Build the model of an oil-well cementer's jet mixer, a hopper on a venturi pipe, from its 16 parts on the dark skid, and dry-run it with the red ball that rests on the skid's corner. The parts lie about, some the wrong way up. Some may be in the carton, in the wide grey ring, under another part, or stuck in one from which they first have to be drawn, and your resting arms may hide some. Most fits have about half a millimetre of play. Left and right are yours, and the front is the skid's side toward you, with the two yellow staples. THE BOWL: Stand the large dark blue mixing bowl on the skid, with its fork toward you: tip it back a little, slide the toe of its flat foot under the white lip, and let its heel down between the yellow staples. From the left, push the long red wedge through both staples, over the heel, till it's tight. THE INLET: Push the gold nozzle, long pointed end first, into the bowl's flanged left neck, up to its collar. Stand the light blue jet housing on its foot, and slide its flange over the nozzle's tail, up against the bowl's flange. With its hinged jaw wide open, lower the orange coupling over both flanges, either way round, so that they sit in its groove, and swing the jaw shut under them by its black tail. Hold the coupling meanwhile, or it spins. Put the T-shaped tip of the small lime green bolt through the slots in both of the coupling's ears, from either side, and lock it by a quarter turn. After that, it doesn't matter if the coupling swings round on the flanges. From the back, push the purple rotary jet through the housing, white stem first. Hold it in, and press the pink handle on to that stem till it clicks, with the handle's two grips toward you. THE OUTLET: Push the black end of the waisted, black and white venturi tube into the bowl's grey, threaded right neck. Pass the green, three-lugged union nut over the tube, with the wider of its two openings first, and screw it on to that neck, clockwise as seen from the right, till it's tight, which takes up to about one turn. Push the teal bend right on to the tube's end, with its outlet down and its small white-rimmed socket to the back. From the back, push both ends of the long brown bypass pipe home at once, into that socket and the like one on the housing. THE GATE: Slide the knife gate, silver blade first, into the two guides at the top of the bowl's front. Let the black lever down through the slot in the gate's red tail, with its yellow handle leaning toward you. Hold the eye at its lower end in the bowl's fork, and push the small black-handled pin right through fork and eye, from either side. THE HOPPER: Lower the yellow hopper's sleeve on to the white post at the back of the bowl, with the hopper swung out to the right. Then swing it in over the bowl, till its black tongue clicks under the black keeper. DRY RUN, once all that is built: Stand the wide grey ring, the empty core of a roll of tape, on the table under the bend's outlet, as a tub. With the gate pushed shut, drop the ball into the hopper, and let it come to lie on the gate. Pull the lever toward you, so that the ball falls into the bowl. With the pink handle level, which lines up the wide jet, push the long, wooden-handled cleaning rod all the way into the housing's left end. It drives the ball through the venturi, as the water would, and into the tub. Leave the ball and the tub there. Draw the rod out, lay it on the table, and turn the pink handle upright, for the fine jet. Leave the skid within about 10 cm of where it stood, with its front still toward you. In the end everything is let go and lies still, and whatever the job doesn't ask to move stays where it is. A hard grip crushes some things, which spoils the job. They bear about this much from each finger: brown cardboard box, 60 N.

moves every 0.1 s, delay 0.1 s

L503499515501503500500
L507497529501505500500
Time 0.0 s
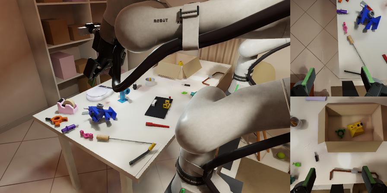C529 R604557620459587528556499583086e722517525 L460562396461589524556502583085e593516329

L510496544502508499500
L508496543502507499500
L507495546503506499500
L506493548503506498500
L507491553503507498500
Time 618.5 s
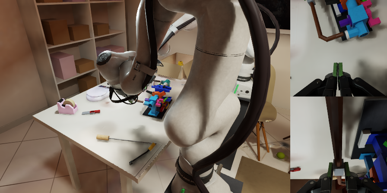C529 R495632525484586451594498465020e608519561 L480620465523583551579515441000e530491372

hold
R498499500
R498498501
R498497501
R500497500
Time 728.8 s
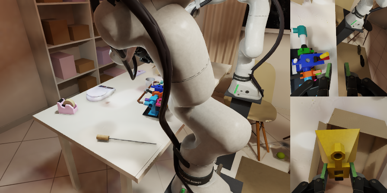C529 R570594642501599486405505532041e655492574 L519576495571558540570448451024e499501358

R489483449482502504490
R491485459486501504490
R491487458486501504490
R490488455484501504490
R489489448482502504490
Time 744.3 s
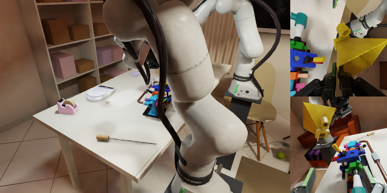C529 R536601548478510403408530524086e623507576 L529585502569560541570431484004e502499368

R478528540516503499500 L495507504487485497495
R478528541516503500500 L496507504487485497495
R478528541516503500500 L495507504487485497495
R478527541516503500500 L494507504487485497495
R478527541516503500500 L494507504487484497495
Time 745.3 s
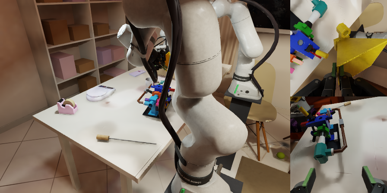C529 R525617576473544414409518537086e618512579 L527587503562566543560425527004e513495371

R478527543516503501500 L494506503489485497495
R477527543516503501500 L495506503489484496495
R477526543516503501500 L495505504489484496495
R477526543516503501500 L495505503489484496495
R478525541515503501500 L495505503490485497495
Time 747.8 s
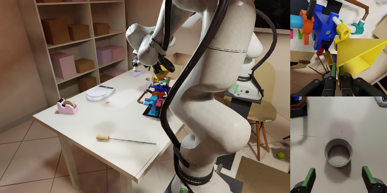C529 R512635606468571437411500546086e610521583 L522596506545577545488455589004e542493383

L497501502
L497501502
L497501501
L498501500
hold
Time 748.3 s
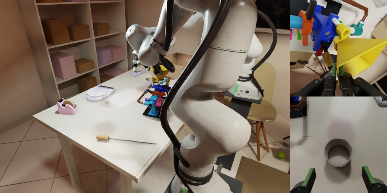C529 R512635606467571437411500546086e610521583 L522597507544577546486455588004e543493383

hold
hold
hold
hold
hold
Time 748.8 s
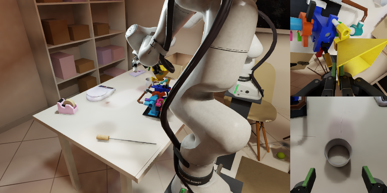C529 R512635606467571437411500546086e610521583 L521597507544577546487454588004e544493384

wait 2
L502500501
L502501501500500501495
L502502501
L502502500
L501503500
L500504500
L499505500
L499507500
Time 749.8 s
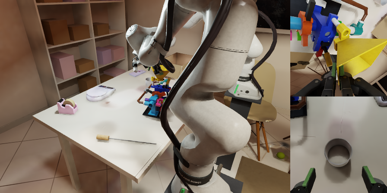C529 R512635606467571437411500546086e610521583 L522597507544577546488454588004e544493384

L499508500
L499510499
L499512499
L499513498
L498514498
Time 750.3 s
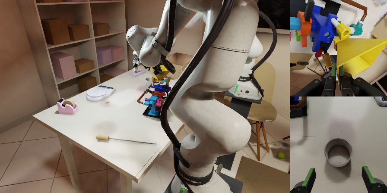C529 R512635606467571437411500546086e610521583 L522598507544576547488453588004e545493385

L498515498
L498513498
L498514498
L498515499
L498514499
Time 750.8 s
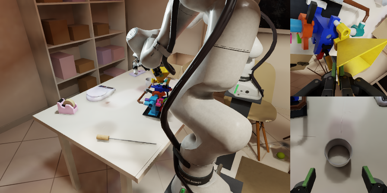C529 R512635606467571437411500546086e610521583 L522600507544576547488454588004e547494387

L498515499
L498515499
L498513499
L498514498
L498514497
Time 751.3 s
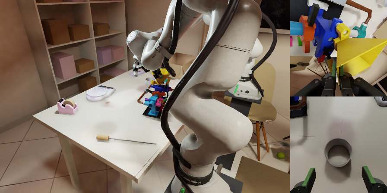C529 R512635606467571437411500546086e610521583 L522603507544577547488454588004e549495389

L498512497
L498510497
L498508497
L498507497
L498506498
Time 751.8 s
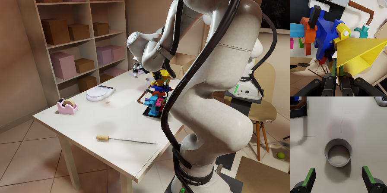C529 R512635606467571437411500546086e610521583 L522605507544577547488454588004e550496390

L498504498
L498503498
L499503498
L499503498
L496502496499504501495
L494502494499510501495
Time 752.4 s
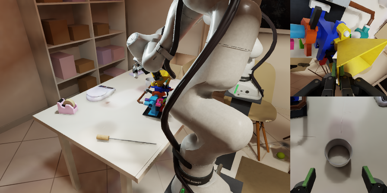C529 R512635606467571437411500546086e610521583 L522606507544577546488454588004e550496391

L492502493498513501495
L490502492498515502495
L489503492497514503495
L488503493497513504495
L487504493496512504495
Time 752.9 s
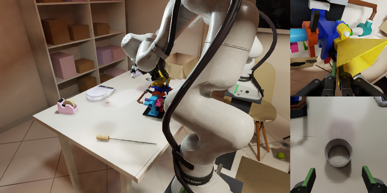C529 R512635606467571437411500546086e610521583 L521606505551575541499452588004e549498394

L486504493496511504495
L484505493496509505495
L482506493497507506495
L480506492497507506495
L478507492496508506495
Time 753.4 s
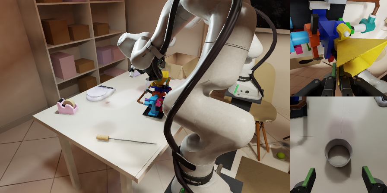C529 R512635606467571437411500546086e610521583 L520606504555575536508452588004e549499398

L479506493496506506495
L477506493496509506495
L474506492496512507495
L475506493496510507495
L474505493496512507495
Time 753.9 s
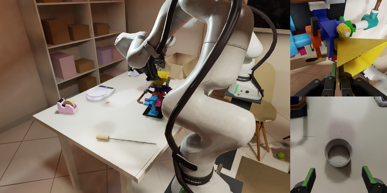C529 R512635606467571437411500546086e610521583 L518606503558575531516452586004e548501401

L473505494496515507495
L474505494496512507495
L476505496496508507495
L477505496496504507495
L478505496497503507495
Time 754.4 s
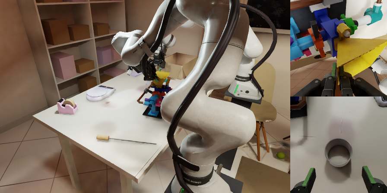C529 R512635606467571437411500546086e610521583 L517606502562575523528452583004e547504406

L479505496497502507495
L479505496497502507495
L479505496497502507495
L479505496497502507495
L479505496497502507495
L489502498498501504495
L500500500500500500495
L500500500500500500514
L499500500500500500514
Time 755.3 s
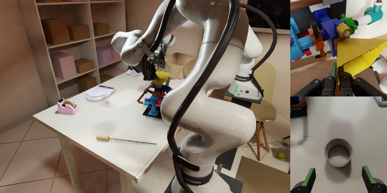C529 R512635606467571437411500546086e610521583 L516606502562575522529452583004e547504406

L499500500500500500514
L500498501
L502496502
L503495503
L503495503
L503495503
L502495503
L502495502
